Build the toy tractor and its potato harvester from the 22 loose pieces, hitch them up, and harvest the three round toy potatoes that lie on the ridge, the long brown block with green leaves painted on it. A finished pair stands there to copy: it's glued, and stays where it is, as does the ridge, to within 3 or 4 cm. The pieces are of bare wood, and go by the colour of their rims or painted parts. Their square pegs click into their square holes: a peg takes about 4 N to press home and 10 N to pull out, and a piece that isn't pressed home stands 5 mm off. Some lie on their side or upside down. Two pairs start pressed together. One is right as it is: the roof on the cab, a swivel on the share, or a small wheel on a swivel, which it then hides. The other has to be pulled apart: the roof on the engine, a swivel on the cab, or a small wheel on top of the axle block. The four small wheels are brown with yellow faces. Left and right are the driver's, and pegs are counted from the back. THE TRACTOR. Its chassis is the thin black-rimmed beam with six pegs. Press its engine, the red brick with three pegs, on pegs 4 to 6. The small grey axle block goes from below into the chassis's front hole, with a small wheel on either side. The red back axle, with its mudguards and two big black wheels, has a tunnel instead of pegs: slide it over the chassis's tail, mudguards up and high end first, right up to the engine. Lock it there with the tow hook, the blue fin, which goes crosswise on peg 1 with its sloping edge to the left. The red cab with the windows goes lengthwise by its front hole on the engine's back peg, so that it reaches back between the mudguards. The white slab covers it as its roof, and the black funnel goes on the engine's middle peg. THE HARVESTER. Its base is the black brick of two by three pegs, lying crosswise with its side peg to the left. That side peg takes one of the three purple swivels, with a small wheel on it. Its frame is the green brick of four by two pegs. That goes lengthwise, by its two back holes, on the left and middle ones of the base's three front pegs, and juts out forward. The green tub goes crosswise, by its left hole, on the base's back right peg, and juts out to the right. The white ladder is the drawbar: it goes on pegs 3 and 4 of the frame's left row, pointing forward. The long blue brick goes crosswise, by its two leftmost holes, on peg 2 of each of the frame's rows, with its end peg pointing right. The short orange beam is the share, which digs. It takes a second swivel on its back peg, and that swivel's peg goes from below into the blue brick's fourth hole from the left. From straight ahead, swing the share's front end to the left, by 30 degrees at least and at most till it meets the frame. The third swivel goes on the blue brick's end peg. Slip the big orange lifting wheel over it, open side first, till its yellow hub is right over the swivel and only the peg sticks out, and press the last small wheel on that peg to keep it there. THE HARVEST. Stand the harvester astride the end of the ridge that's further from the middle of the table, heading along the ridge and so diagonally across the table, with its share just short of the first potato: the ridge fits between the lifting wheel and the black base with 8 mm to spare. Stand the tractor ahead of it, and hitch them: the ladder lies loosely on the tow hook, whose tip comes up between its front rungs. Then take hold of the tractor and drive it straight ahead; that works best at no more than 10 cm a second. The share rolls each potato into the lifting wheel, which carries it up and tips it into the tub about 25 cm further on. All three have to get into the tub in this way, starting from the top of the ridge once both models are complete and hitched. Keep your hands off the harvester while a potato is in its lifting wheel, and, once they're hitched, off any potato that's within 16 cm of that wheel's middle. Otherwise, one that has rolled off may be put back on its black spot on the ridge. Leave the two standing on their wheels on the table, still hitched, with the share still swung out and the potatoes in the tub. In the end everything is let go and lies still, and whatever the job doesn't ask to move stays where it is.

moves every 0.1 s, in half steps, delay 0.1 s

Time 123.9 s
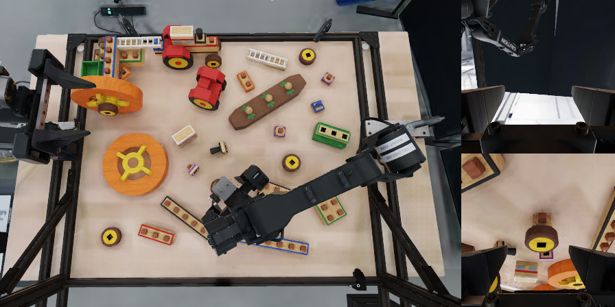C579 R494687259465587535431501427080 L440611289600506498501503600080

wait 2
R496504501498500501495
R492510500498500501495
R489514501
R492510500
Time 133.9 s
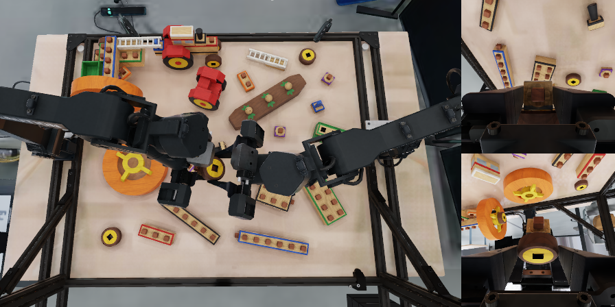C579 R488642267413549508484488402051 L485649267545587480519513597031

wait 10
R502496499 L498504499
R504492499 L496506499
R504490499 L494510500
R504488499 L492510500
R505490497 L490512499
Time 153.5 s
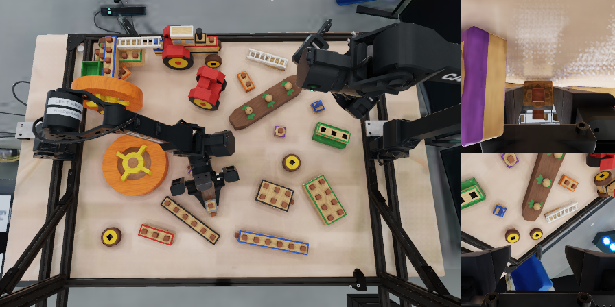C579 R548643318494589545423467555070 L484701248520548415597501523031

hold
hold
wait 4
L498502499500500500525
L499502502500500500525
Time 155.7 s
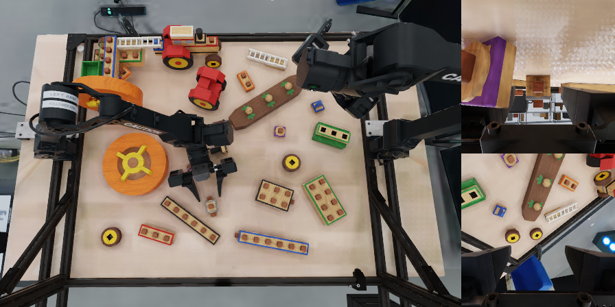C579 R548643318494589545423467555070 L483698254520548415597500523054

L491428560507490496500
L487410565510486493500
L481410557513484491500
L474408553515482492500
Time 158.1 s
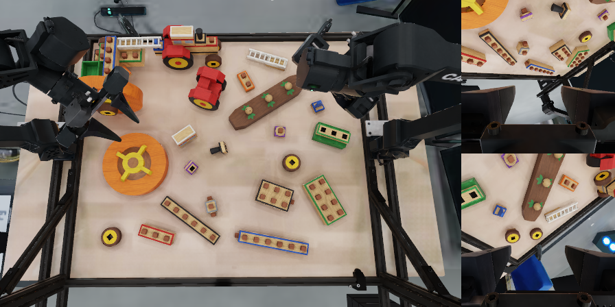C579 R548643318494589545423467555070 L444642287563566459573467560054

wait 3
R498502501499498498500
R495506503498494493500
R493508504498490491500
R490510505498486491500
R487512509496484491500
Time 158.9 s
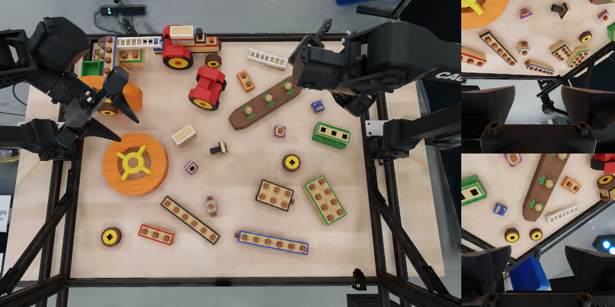C579 R547644319496590544419471551070 L444642287563566459573467560054

R485516510495480488500
R484518512496478486500
R483520514494476484500
R480522517494472484500
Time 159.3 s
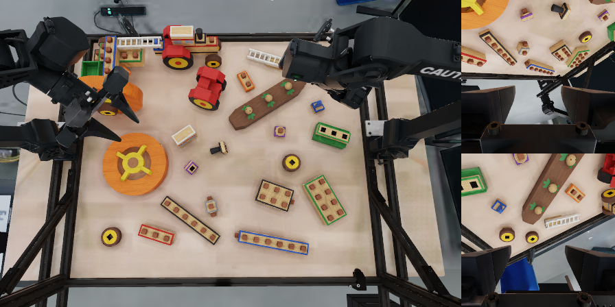C579 R544647321498592540411480540070 L444642287563566459573467560054

R482524520492470483500
R481526522492468483500
R481528523492466483500
R480530525491466483500
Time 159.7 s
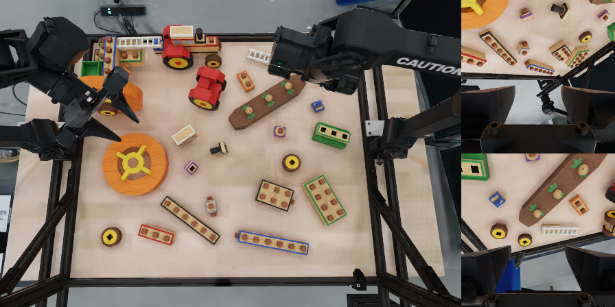C579 R541652325501594535403493521070 L444642287563566459573467560054

R480530525490464485500
R481534530490462485500
R482536532490460485500
R482536532489458486500
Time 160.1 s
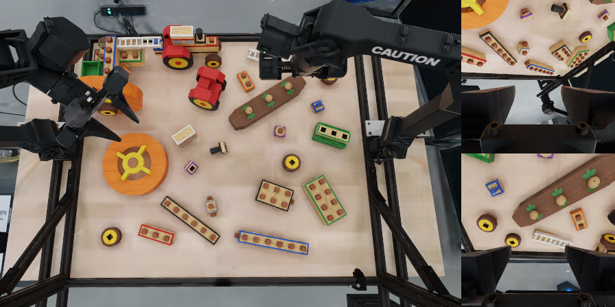C579 R537659331504596529400505496070 L444642287563566459573467560054

R484538535487460488500
R485538535489458488500
R489540536489458488500
R489540536488458490500
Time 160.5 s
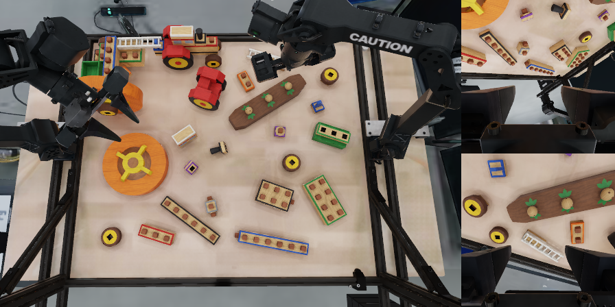C579 R534666338505597522406512468070 L444642287563566459573467560054

R491540537488458492500
R494540536489458495500
R494540536489460495500
R496540536489460495500
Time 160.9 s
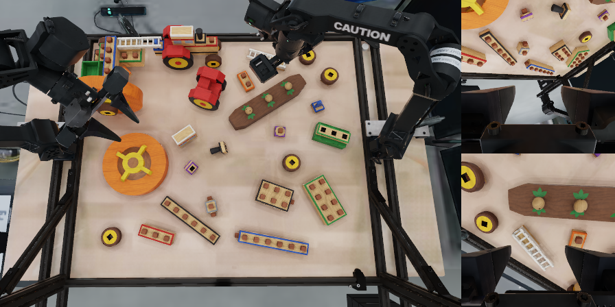C579 R533674345505599515420513441070 L444642287563566459573467560054

R498538537490462497500
R499538533490462497500
R499536533492464500500
R501536532492466500500
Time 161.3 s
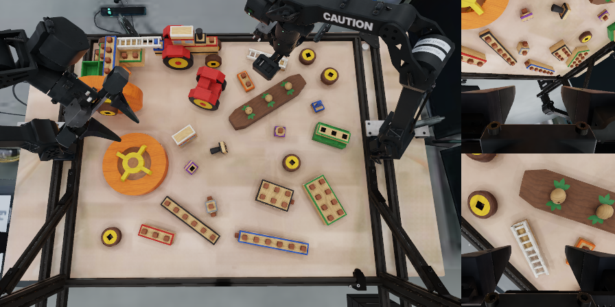C579 R533683353504600508441509420070 L444642287563566459573467560054

R502532530493470502500
R505530526494472500500
R503526524496474501500
R502526521496476501500
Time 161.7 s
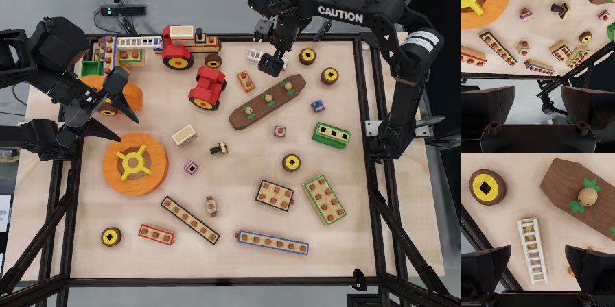C579 R534689358503600504456504410070 L444642287563566459573467560054

R503520520495480503500
R504518516495484503500
R503514511498486501500
R502510509499490502500
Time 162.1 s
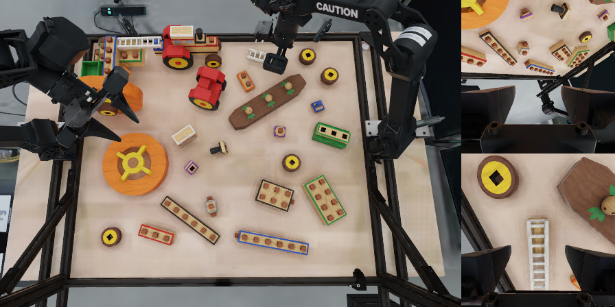C579 R535693361501600500468501405070 L444642287563566459573467560054

R499506504499494502500
R499504502
hold
hold
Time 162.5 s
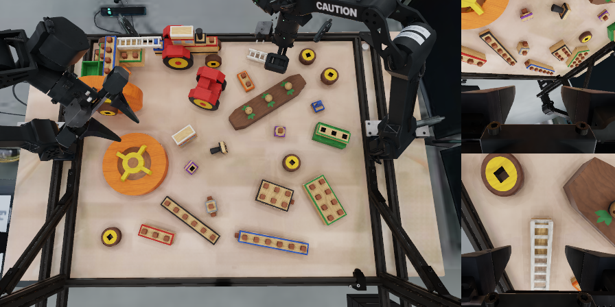C579 R535694362500600500471500404070 L444642287563566459573467560054

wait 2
R500506500500500500485
R500512500498500499485
R500514500498500499490
R500512500
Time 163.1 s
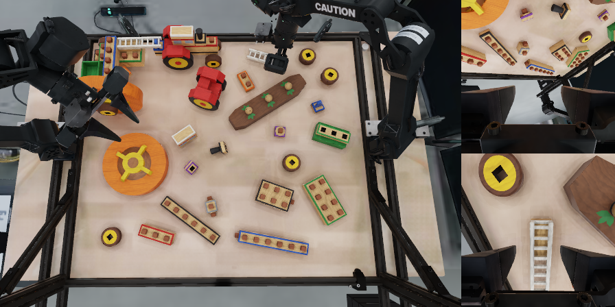C579 R535695362500600500471500404057 L444642287563566459573467560054

R500510500
R500508500
R500510500
R500510500
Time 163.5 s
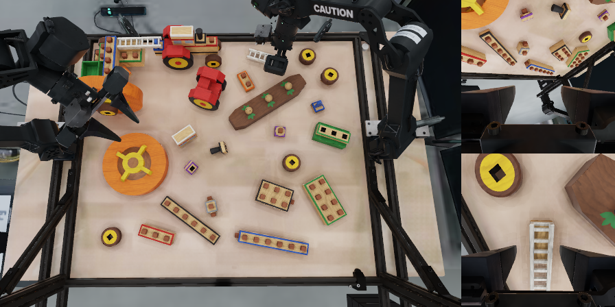C579 R535697362500600499471499404056 L444642287563566459573467560054

R500510500
R500508500
R500508500
R500510500
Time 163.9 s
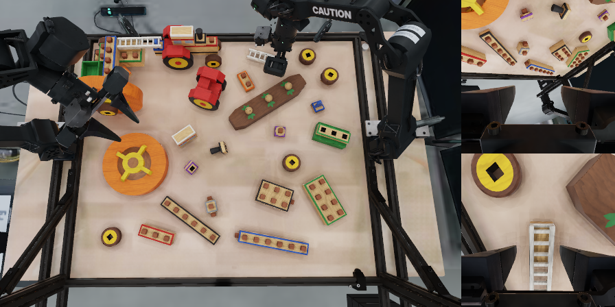C579 R535699362500600499471499404056 L444642287563566459573467560054

R500510500
R500508500
R500508500
R500504500500500500460
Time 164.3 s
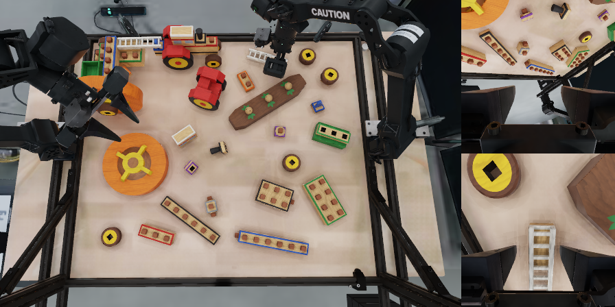C579 R535701362500600499471499404056 L444642287563566459573467560054

R500502500500500500460
R500500500500500500460
R500500500500500500469
R500500500500500500469
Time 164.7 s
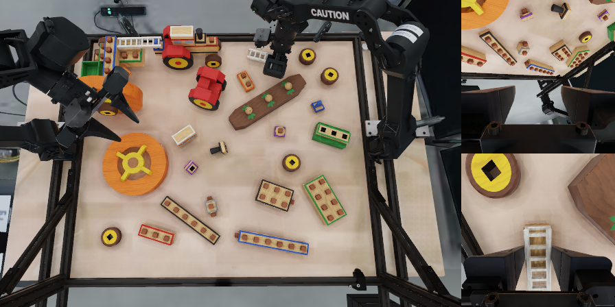C579 R535702362500600499471499404032 L444642287563566459573467560054

R500500500500500500469
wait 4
R500476500
R501454498
R490436485502492501490
R480432467500484500490
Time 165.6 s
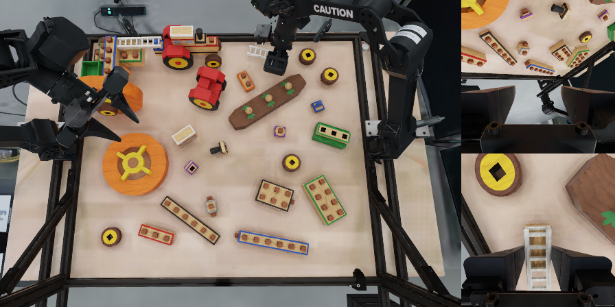C579 R535696361500600499472500404032 L444642287563566459573467560054

R478438462500482500490
R483446464500484500490
R490472478502492501490
R495490494
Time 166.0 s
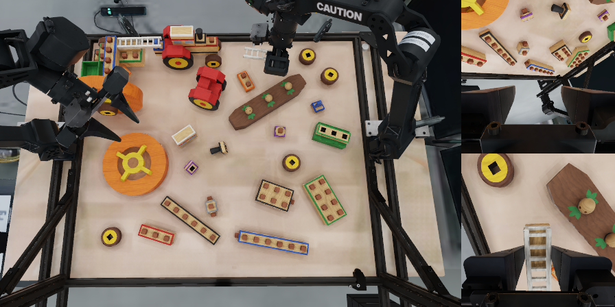C579 R531684354500600499483500401032 L444642287563566459573467560054

hold
hold
hold
R498500493500496500490
R488498476500490500490
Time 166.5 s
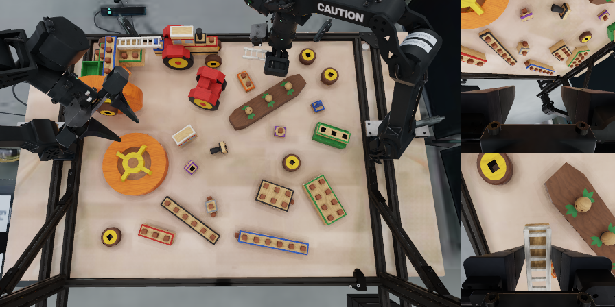C579 R531684354500600500483500401032 L444642287563566459573467560054

R479498452500480500490
R469496426500468500490
R468498403500458500490
R468496382500450500490
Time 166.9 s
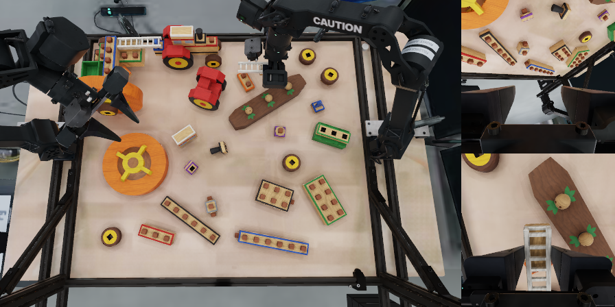C579 R526684343501600500499500400032 L444642287563566459573467560054

R475496365500442500490
R486496350500436500490
R499498341500432500490
R512500337500428500490
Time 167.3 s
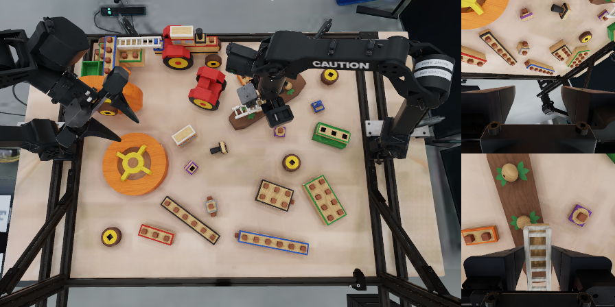C579 R522683316501600500539500408032 L444642287563566459573467560054

R531502336500424500490
R549502339500422500490
R567506349500420500490
R578506362500420500490
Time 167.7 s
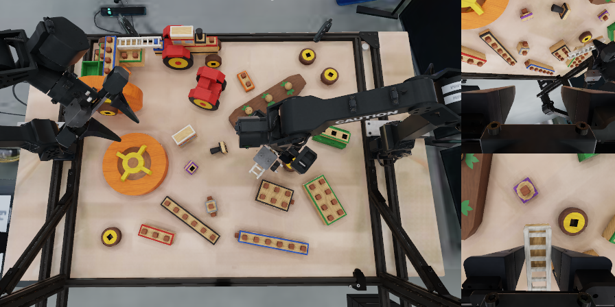C579 R530683283501600500581499441032 L444642287563566459573467560054

R588508378500422500490
R595510397500426500490
R598512416499430502490
R597512431500434500490
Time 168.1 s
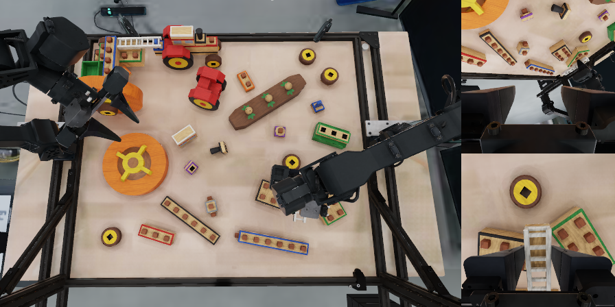C579 R547684260501600500600499490032 L444642287563566459573467560054

R591512445500438500490
R581510459499444502490
R571512473500454500490
R556510481500464500490
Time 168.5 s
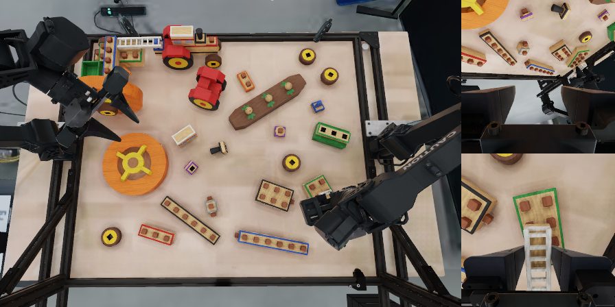C579 R565687250501600500595499531032 L444642287563566459573467560054

R541508489500474500490
R524504495500484500490
R509500498500492500490
hold
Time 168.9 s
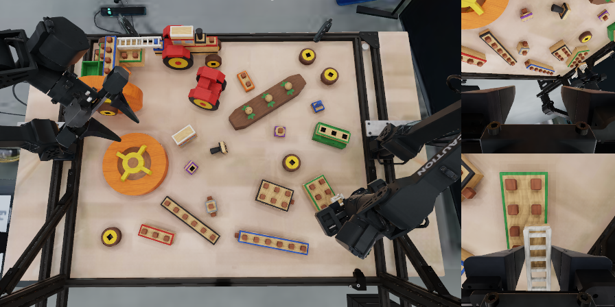C579 R572688248501600501589499546032 L444642287563566459573467560054

hold
hold
hold
R499502498498502501490
R498508499
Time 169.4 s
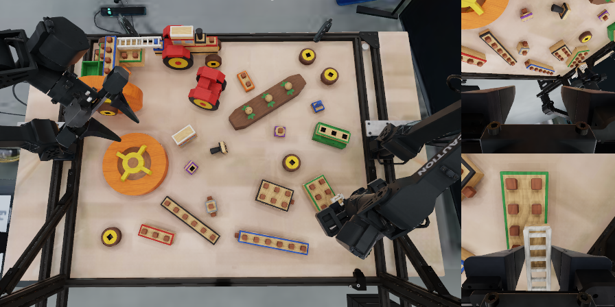C579 R572688248501600500588499547032 L444642287563566459573467560054

R499510502498504501490
R498510501497502503490
R500508500
R500506500
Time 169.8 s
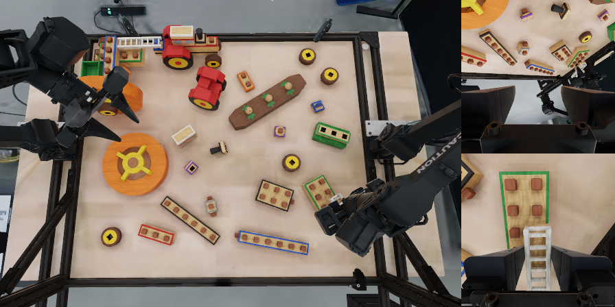C579 R572689248499600499589501545032 L444642287563566459573467560054

R500508500
R500510500
R501508502
R501504502
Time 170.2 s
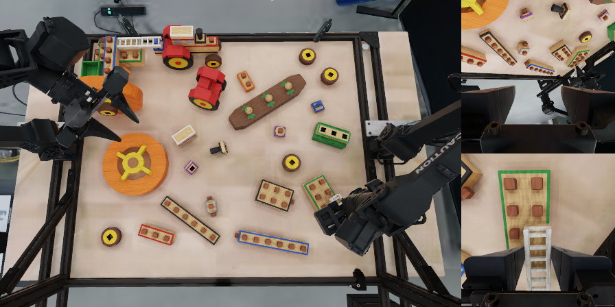C579 R572691248499600498589502546032 L444642287563566459573467560054

hold
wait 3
R501504502
R501508502501502498490
R502508501
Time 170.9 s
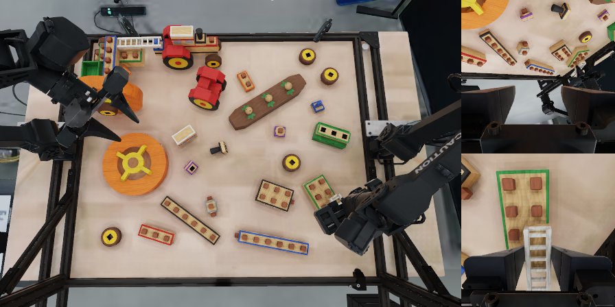C579 R572691248499600498589501545031 L444642287563566459573467560054

R500506500
R502508501
R502508501
R501510502
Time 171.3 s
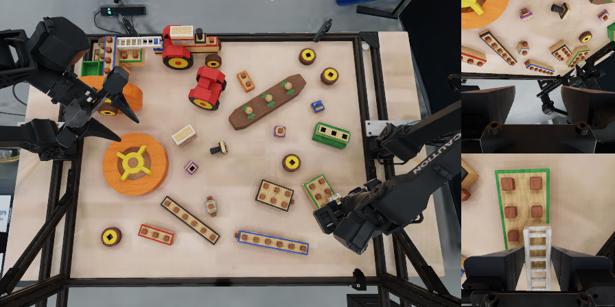C579 R572692248499600498589501545031 L444642287563566459573467560054

R501510502
R502508501
R503506503
R503504503
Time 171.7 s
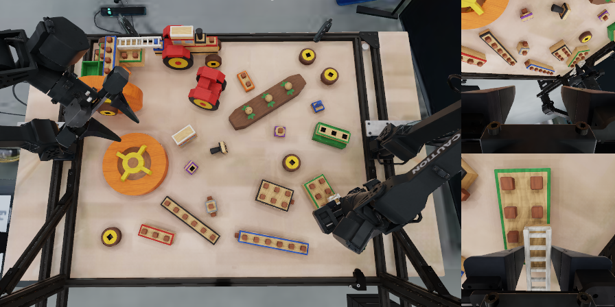C579 R572693248499600498589502545032 L444642287563566459573467560054

R503506503
R503506503
R503504503
R503504503
R503506503
R503504503
R503504503
R503506505
R503506503
R504504501
R500498500
R498492499499500502490
R499494498
R499496498
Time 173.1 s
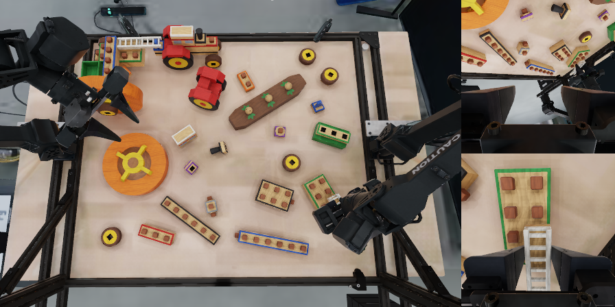C579 R572693248499600498589502545031 L444642287563566459573467560054

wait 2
R500502500
R498504499
R500502500500500500521
R500500500501500498521
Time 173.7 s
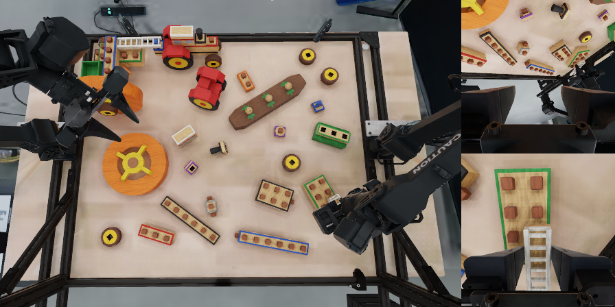C579 R571693248498600497589503545032 L444642287563566459573467560054

R500500500498500499519
hold
hold
hold
